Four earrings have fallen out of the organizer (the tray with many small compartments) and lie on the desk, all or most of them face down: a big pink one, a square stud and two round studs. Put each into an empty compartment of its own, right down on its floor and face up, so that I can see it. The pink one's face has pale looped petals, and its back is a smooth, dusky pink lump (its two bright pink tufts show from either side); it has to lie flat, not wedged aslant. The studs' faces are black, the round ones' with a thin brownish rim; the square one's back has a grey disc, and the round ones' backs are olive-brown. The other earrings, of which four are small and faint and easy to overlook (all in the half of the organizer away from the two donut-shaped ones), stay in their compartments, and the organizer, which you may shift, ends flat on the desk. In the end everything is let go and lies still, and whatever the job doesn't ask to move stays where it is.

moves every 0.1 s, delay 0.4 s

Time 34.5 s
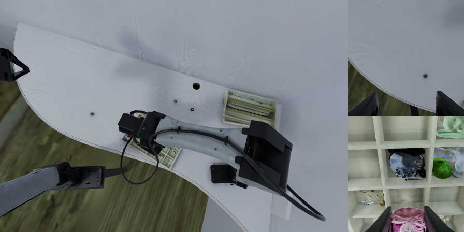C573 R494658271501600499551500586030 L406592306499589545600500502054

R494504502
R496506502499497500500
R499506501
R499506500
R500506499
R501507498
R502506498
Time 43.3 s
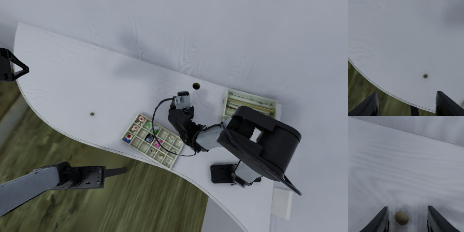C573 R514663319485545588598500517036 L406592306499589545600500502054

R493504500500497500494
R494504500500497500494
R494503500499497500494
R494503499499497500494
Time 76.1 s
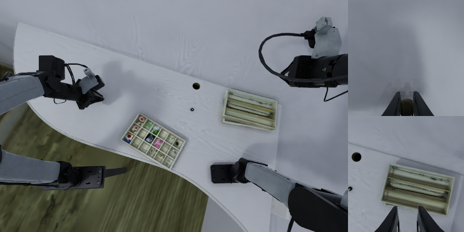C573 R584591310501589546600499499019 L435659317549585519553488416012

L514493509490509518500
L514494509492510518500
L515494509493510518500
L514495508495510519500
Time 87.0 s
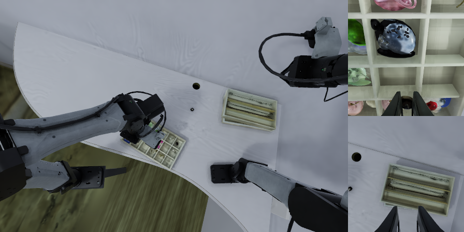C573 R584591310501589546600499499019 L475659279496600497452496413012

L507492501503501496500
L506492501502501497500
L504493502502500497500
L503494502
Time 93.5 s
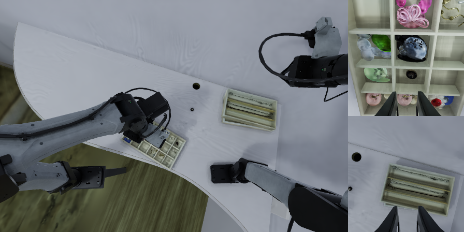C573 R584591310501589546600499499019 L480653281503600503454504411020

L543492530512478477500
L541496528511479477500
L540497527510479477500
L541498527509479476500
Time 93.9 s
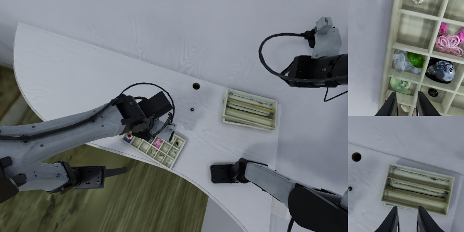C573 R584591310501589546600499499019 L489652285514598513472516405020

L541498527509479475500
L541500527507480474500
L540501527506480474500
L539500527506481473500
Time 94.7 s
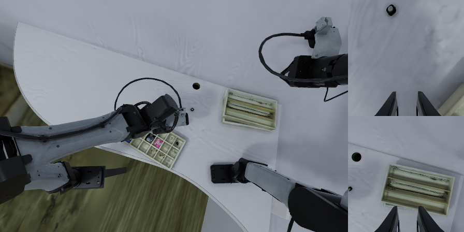C573 R584591310501589546600499499019 L507653295542584534517529406020

L530493518503484469513
L528494517503485470510
L528494518503487471500
L527495518503489475500
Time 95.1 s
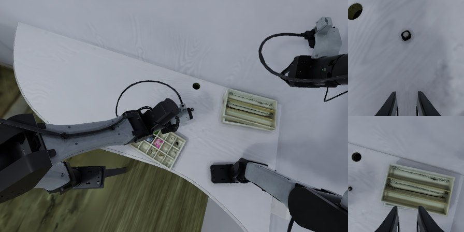C573 R584591310501589546600499499019 L514655299553573542538524411022

L524496516503491478500
L520496514503493482500
L516494512504494486500
L513495511504495488500
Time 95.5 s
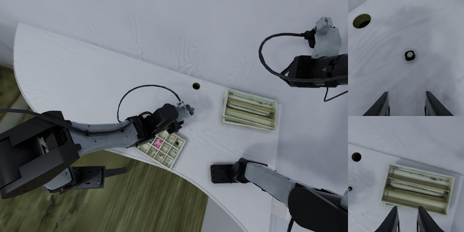C573 R584591310501589546600499499019 L520657301562562549553513416034

L513496510503496489500
L513499510503496489500
L512501510503496490500
L512499510503496490500
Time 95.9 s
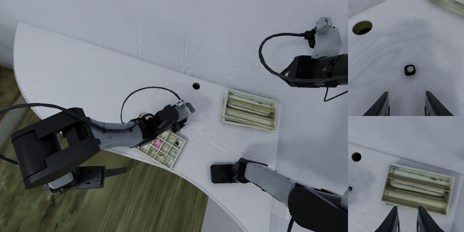C573 R584591310501589546600499499019 L523659304566554552559506419034

L511495509503497491500
L511492509504498492500
L510491508504498493500
L509492508504498494500
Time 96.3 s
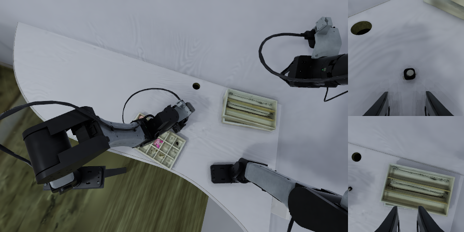C573 R584591310501589546600499499019 L525661304567552553561503420034

L509493508503498494500
L508494507503498495500
L508493506503498495500
L506493505503499496500
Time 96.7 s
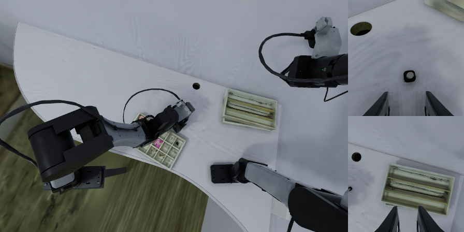C573 R584591310501589546600499499019 L525661305568550554561502421034

L504493503502499497500
L502496501
hold
hold
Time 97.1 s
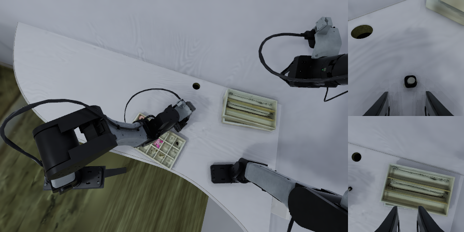C573 R584591310501589546600499499019 L527661306569547555562501422034

hold
hold
L506505503
L510507506500498500500
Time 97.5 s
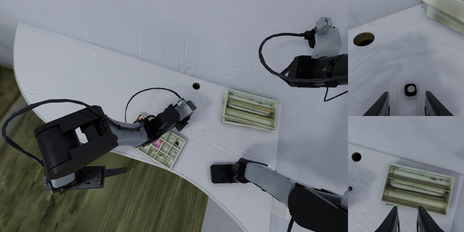C573 R584591310501589546600499499019 L528659307569545557563501422034

L511508506
L507511504
L505511503
L504510504499499501500
L504507504
L502506503
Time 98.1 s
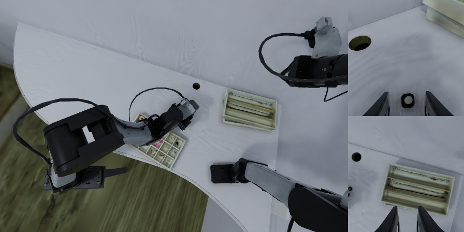C573 R584591310501589546600499499019 L531661308569544557564501423034

L501508502
L500509501
L500509501
L500507501
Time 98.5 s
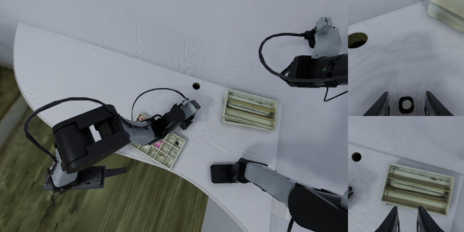C573 R584591310501589546600499499019 L533663309568545558564501423034

L499507500500499501495
L498507500500499501495
L498507499499500502494
L498507499499500502494
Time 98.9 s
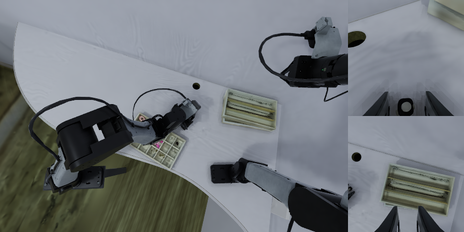C573 R584591310501589546600499499019 L533664309569544558564500423034

L498507498499500502494
L498507498499500502494
L498507498498501502494
L499507498498501502494
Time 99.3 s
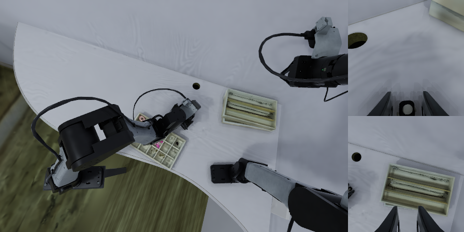C573 R584591310501589546600499499019 L533664310568543559565501424027

L499507498498501502494
L498507498499501502494
L498507498498501502494
L498507498498501502495
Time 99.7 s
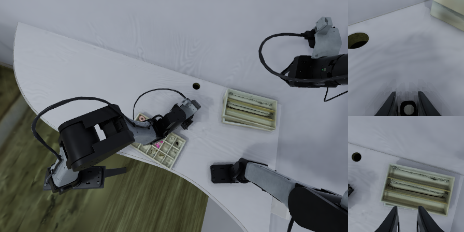C573 R584591310501589546600499499019 L533664310568543560566501425019

L498506498498501502495
L498506497499501502495
L498506498499501502507
L498506497
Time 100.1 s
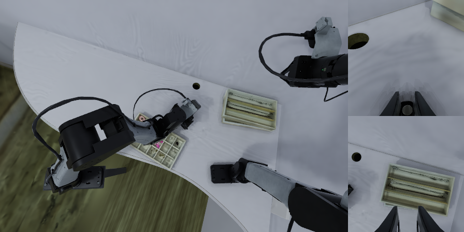C573 R584591310501589546600499499019 L533664310568543560566501425014

L498506498
L498506498
L498506498
L498506498
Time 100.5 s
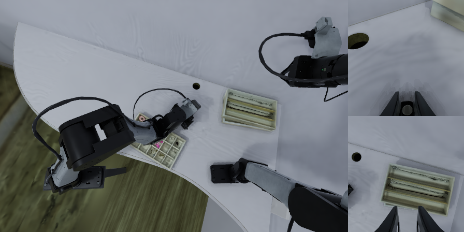C573 R584591310501589546600499499019 L533664310568543560566501425014

L498506497
L498506498
L496499498499501504500
L493492498499501507500
L488480499500502513500
L484467500500502518500
L481468502502502523500
L482467507505502524500
L484466511507503523500
L484466514508504522500
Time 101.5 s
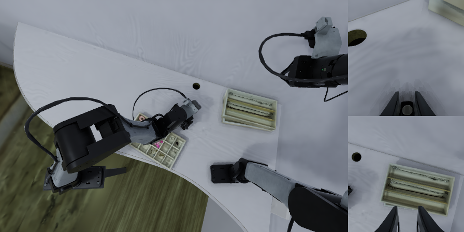C573 R584591310501589546600499499019 L532664309566550556563504423014

L483465516509504522500
L483465517509504522500
L483464517509505522500
L483464517509506522500
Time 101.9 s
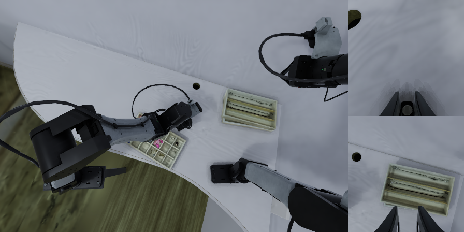C573 R584591310501589546600499499019 L526664306553569549554518418014

L483464518508507521500
L484466518508507521500
L484469518507508522500
L483474517506509523500
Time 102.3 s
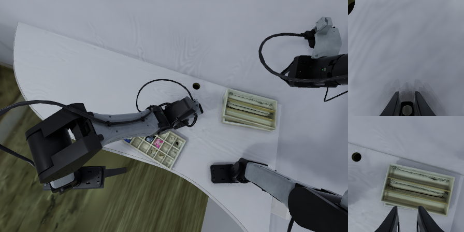C573 R584591310501589546600499499019 L521664306537581545539531413014

L481481516504510524500
L479484515503510524500
L479483515502510524500
L480481515502511523500
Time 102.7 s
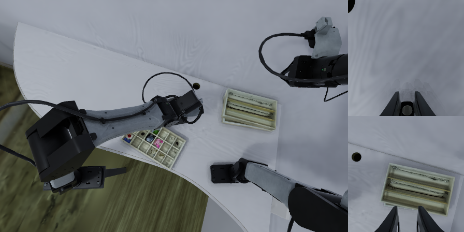C573 R584591310501589546600499499019 L517659307522588542522538410014

L481480514501512523500
L480480514500513523500
L480481514499513523500
L478481514498513522500
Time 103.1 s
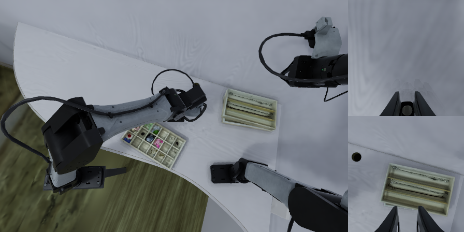C573 R584591310501589546600499499019 L512660308504593537501537407014

L476482513497513523500
L475482512497514523500
L475483512496515522500
L474485512495515522500
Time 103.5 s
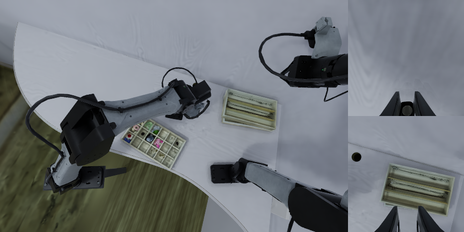C573 R584591310501589546600499499019 L508659310488594531481529406014

L474492512494514520500
L474500513495514519500
L479504511497511514500
L487505512501508509500
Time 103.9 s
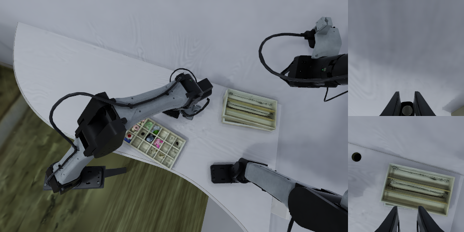C573 R584591310501589546600499499019 L502659310472593525464514408014

L494501513504505505500
L497499513506504502500
L498496513506503501525
L498495513506502501525
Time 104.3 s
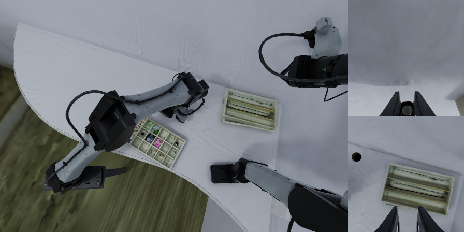C573 R584591310501589546600499499019 L496664311458589519453497412014

L500496513507502499515
L502496514507501498500
L502496514507501498500
L503496514507501498500
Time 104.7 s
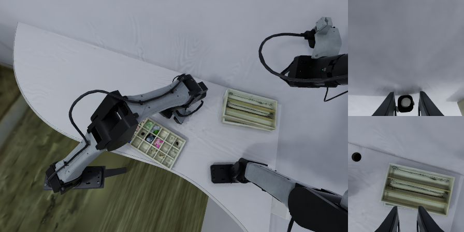C573 R584591310501589546600499499019 L494665310455587519451493413030

L504491513502500492500
L506485511497498485500
L506484511494498479500
L506483511492497475500
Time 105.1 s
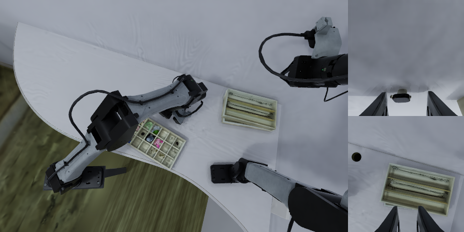C573 R584591310501589546600499499019 L494665311454587520450493413038

L505483510492499473505
L508483509493501472505
L508483510496502472509
L509482511498503473507
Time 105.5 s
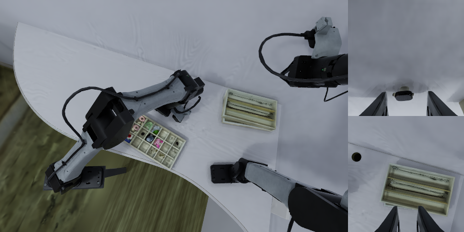C573 R584591310501589546600499499019 L493665312461591513452492413038

L509482512500503476500
L512482513503503482500
L513482512505503487500
L513481511506502491500
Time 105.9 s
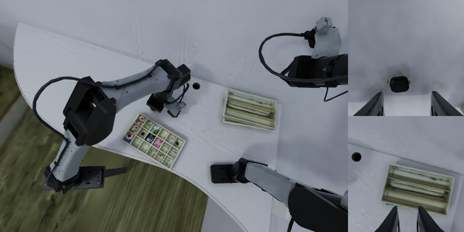C573 R584591310501589546600499499019 L490665312481598499453490412046

L511481509506502492500
L510481509506501493500
L508481508506501494500
L507482508506501495500
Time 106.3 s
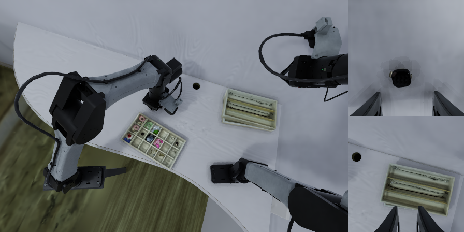C573 R584591310501589546600499499019 L490665313493600494451492413048

L504485506504500497500
L502492503
hold
hold
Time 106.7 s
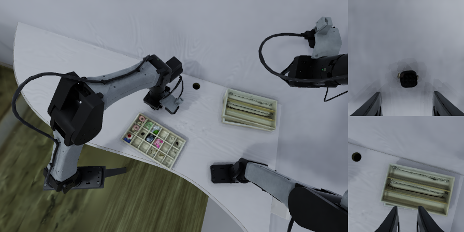C573 R584591310501589546600499499019 L492663314497600497450496413048

hold
L503502496500497500500
L507504492500493500500
L509506489500491500500
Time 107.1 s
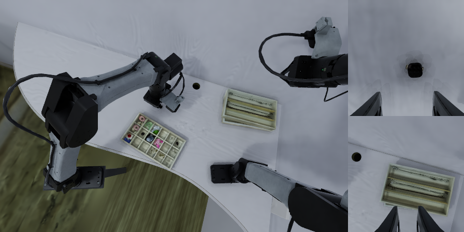C573 R584591310501589546600499499019 L493660315499600499450499414048

L509509488500490501500
L508509488500491501500
L506507492500493501500
L502509495500494501495
L500512497500496501495
L499514497500497501494
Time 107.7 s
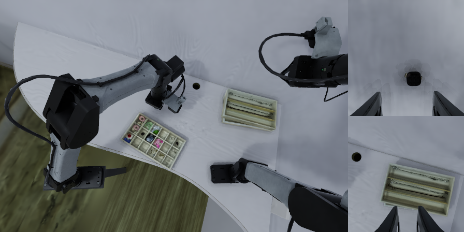C573 R584591310501589546600499499019 L495661313500600500455500410048

L499514497500498501494
L500513497500498501494
L500511498500499501494
L500510498499499501494
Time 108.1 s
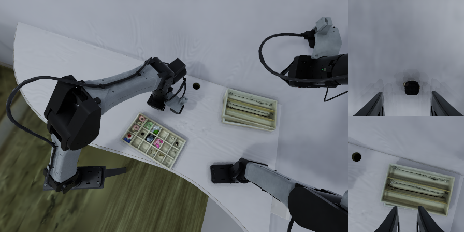C573 R584591310501589546600499499019 L496662312500600500459500409044

L499509497499499501494
L499509497499499502494
L499509496499499502494
L499509496499499502494
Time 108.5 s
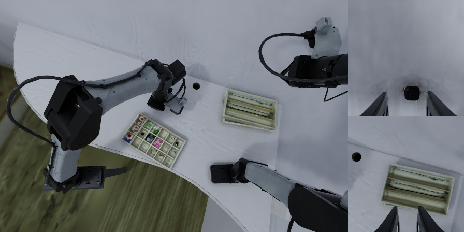C573 R584591310501589546600499499019 L496664312501600500460501409035

L499509496499499502494
L499508497499499502494
L499507498499499501494
L499506499499500501494
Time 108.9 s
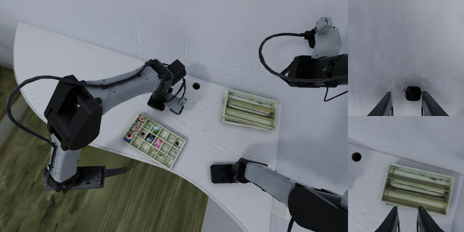C573 R584591310501589546600499499019 L496664312501600501460501408027

L498504500500500501494
L499502500500500501494
L499500500500500500494
L499500500500500500495
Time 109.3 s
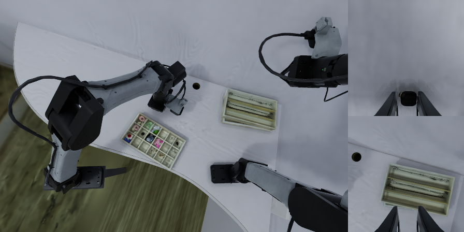C573 R584591310501589546600499499019 L496665311500600500460500408019

L499500500500500500495
L499500500500500500495
L499500500500500500507
hold
